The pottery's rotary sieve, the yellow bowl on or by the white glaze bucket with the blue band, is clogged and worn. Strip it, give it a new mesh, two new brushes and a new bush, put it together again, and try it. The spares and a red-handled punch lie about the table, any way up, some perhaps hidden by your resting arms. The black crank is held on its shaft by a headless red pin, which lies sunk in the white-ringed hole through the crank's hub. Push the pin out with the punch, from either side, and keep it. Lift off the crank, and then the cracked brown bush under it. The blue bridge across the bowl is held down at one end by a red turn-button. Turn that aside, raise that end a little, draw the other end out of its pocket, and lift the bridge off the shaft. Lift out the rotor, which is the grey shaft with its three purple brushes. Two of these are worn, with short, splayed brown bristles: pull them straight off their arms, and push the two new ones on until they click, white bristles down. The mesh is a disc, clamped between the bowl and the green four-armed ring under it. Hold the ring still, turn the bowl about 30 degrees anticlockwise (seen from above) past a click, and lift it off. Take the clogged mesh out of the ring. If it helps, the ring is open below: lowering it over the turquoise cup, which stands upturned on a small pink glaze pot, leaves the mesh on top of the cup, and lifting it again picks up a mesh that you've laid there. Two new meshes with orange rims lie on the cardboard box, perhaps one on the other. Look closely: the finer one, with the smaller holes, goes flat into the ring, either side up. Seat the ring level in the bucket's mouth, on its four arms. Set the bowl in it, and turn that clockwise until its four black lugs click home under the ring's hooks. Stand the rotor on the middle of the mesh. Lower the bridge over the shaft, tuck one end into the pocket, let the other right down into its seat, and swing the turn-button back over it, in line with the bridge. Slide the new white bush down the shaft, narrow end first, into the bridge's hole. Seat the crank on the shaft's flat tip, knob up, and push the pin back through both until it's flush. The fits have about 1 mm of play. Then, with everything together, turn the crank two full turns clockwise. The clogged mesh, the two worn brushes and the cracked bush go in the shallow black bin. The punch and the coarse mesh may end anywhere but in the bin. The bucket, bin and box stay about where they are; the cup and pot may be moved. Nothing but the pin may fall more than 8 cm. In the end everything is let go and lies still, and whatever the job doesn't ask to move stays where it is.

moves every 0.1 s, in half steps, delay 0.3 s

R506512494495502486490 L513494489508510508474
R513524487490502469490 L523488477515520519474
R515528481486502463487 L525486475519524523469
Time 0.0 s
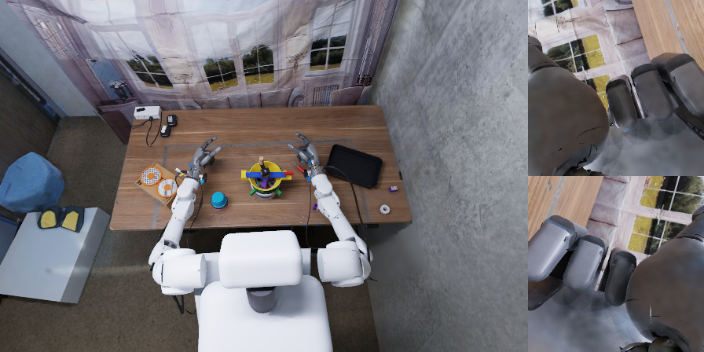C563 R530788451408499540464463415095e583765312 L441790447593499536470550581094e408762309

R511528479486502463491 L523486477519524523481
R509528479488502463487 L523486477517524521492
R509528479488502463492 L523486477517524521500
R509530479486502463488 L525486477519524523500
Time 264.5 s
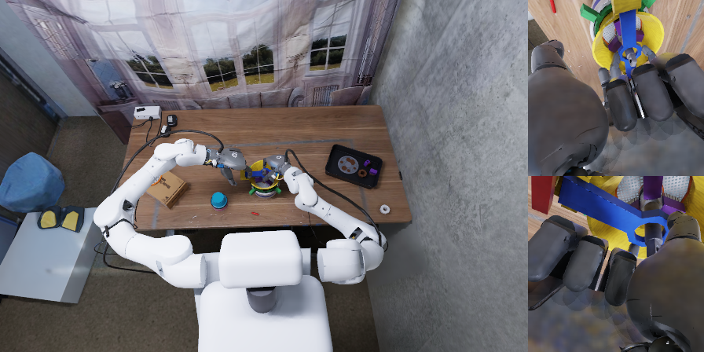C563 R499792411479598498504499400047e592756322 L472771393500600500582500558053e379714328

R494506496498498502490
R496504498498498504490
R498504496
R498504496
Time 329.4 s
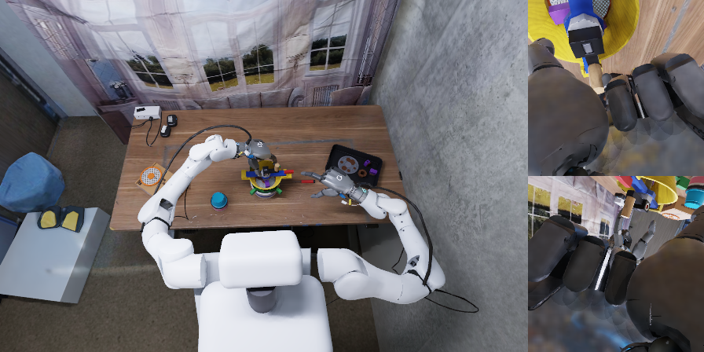C563 R546770386437572530543564436092e619730287 L498779409500600500571500570072e402739338

L459506449
L448506457
L439504474
L435504488
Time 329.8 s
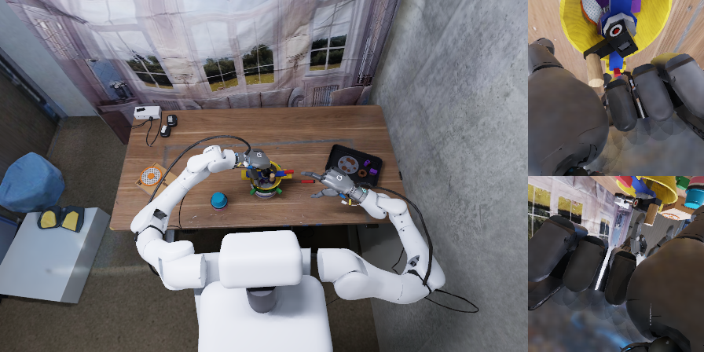C563 R546770386437572530543564436092e619730287 L496779397500600500571500570072e396741330

L433504508
L434504524
L443504541
L455500553
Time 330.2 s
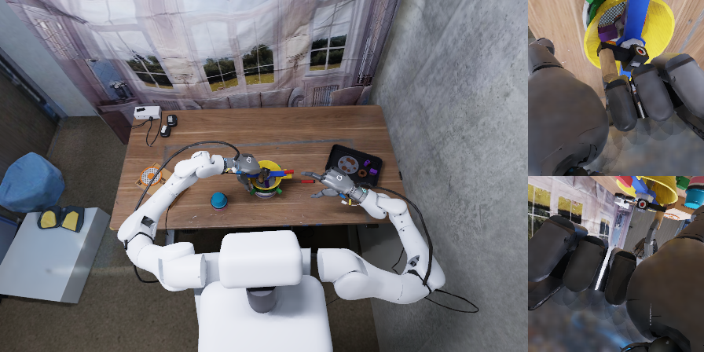C563 R546770386437572530543564436092e619730287 L485780393500600500572500570072e388738323

L474498563
L490498566
L508498563
L521498559
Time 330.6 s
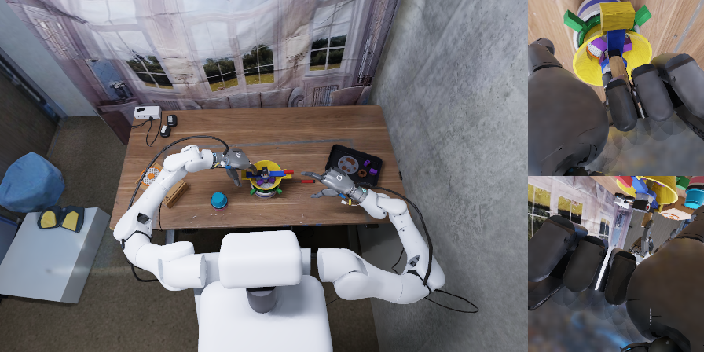C563 R546770386437572530543564436092e619730287 L475780400499600500571501570072e387735325

L529498544
L530498534
L511486511
L496474494
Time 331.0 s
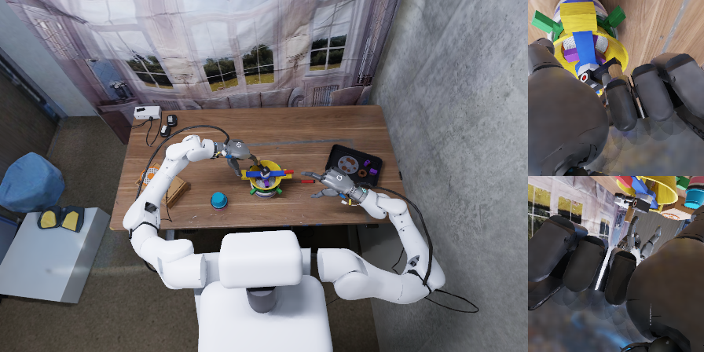C563 R546770386437572530543564436092e619730287 L476780412500600500571500571072e393734333

L490478493
L492480500
L496480500
L498478500
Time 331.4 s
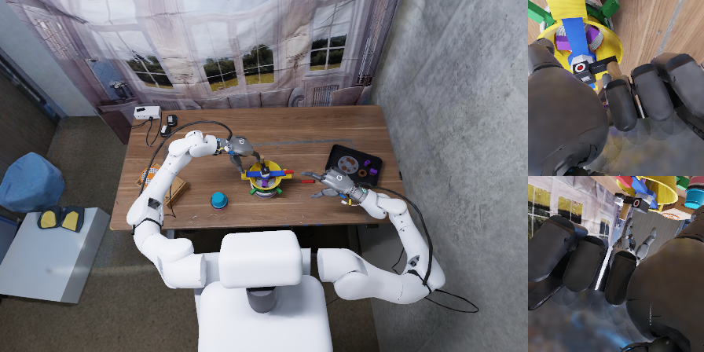C563 R546770386437572530543564436092e619730287 L478777413500600499571501570072e395733337

L500480502
L500484502
L498484502
L498482500
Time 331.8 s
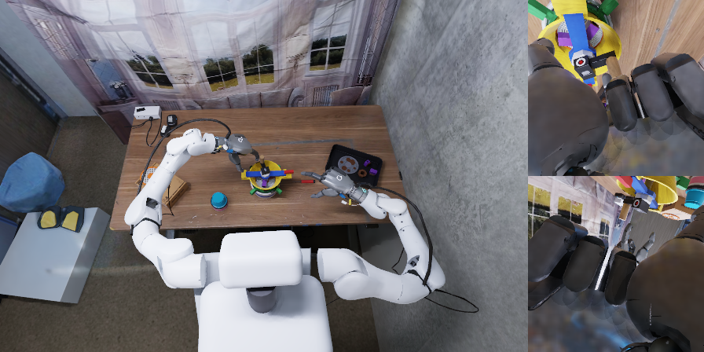C563 R546770386437572530543564436092e619730287 L478774413500600499571501570072e394732336

L498486500
L500492502
hold
hold
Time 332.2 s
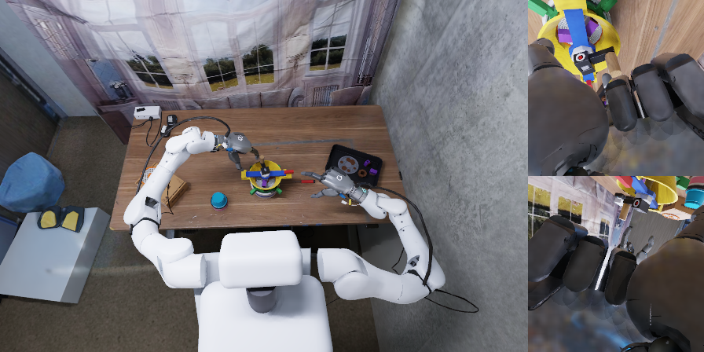C563 R546770386437572530543564436092e619730287 L478771413500600499571501570072e394731337

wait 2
L472490494500498500508
L445480487500498500508
L439482488502500502505
L439484488502500502509
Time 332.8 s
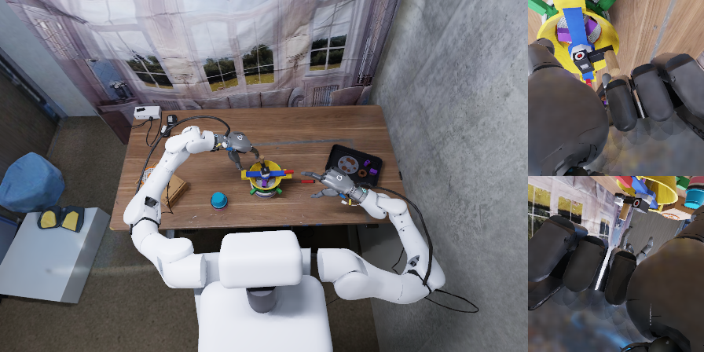C563 R546770386437572530543564436092e619730287 L477770413500600500571500570074e393731336

L435480484500500500508
L439484488
L436484490500498502506
L439482488500500502506
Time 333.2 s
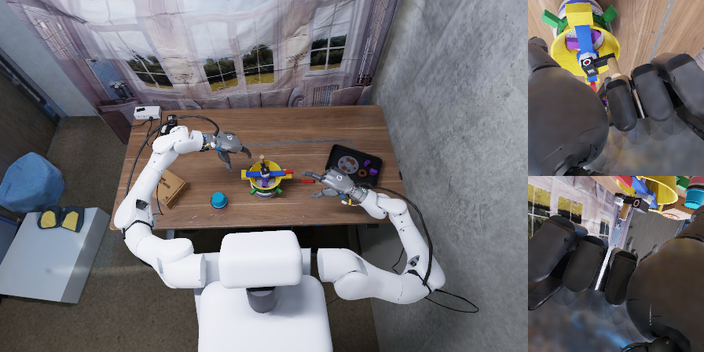C563 R546770386437572530543564436092e619730287 L466765410500600500571500570085e388727332

L438484490
L464490496
L470492496
L472490494
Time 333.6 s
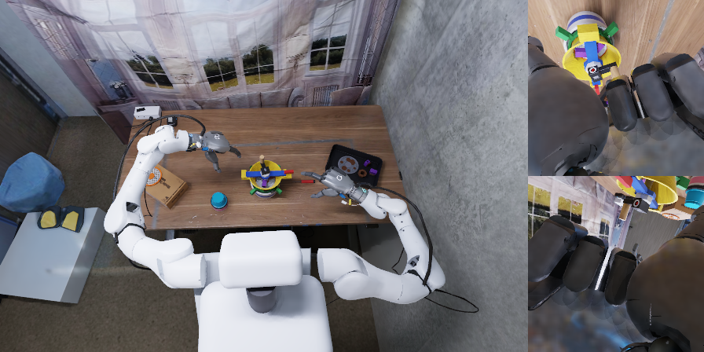C563 R546770386437572530543564436092e619730287 L455762408500600500571500570091e383724328

L468490496
L474492496
L480494497
L482494497
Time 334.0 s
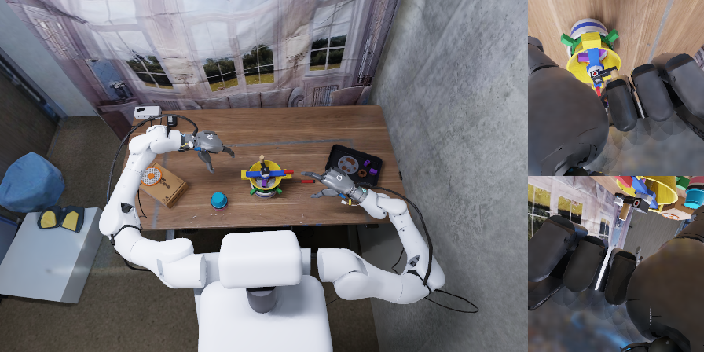C563 R546770386437572530543564436092e619730287 L449760407499600500571501570091e381721326

L482494497
L482494497
L484494497
L488496499
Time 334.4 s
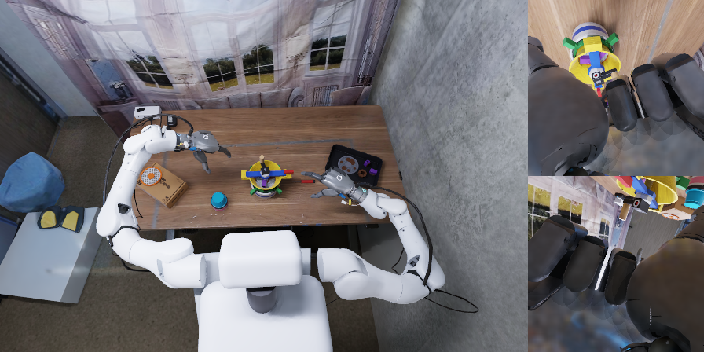C563 R546770386437572530543564436092e619730287 L446758406499600500571501570091e380720325

L494498500
hold
hold
hold
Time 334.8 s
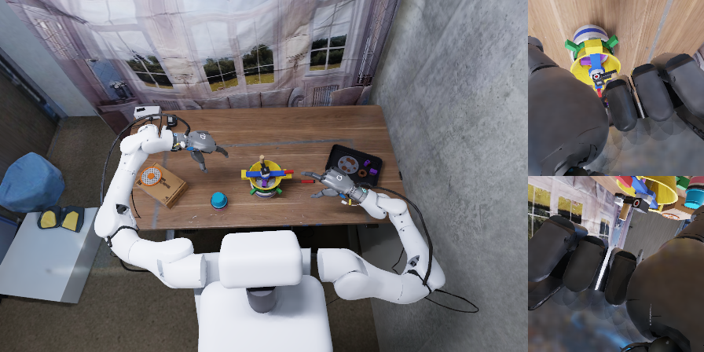C563 R546770386437572530543564436092e619730287 L443758406499600500571501570091e379719325

hold
hold
hold
hold
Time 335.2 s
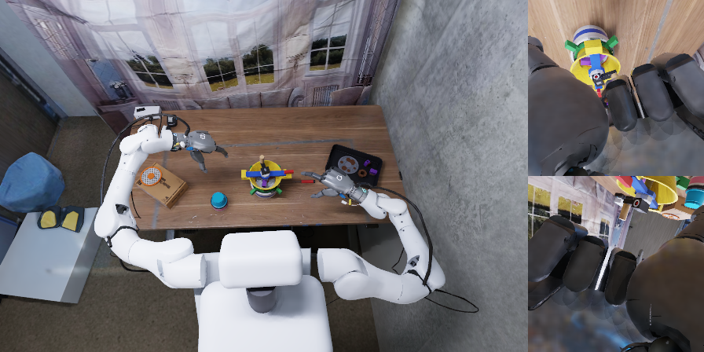C563 R546770386437572530543564436092e619730287 L443758406499600500571501570091e379719325

hold
hold
hold
hold
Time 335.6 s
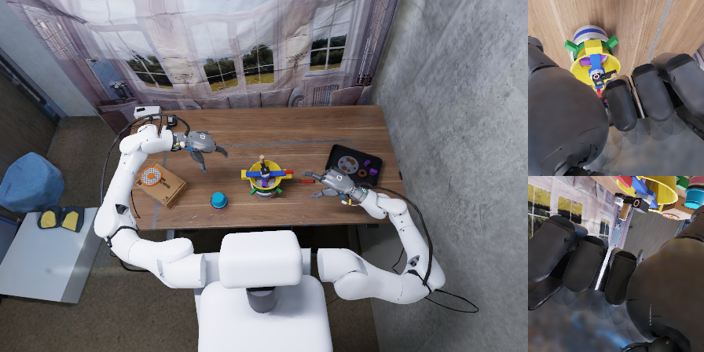C563 R546770386437572530543564436092e619730287 L443758406499600500571501570091e379719325

hold
hold
hold
hold
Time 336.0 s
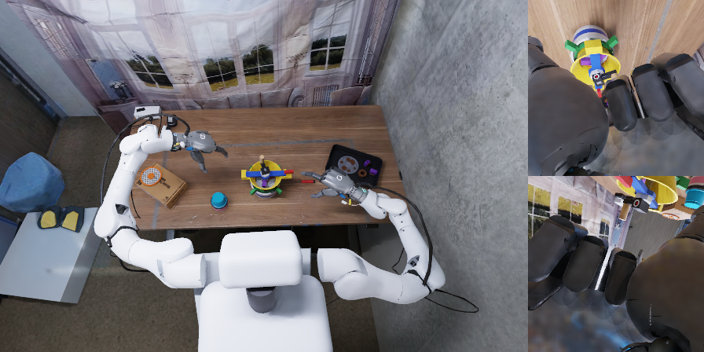C563 R546770386437572530543564436092e619730287 L443758405499600500571501570091e379719325

done
